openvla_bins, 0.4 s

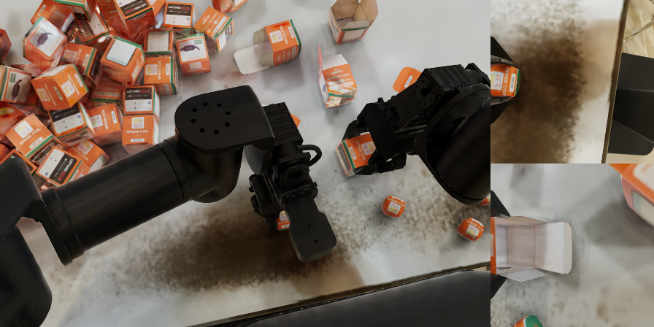R 180 -15 831, -37 37 85, 30 92 -26, 47. L 61 80 814, 9 50 86, -94 33 -9, 30. Camera 828, 0 -28 -96

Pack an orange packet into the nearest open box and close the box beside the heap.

127 128 128 128 128 128 8 128 128 128 128 128 128 0
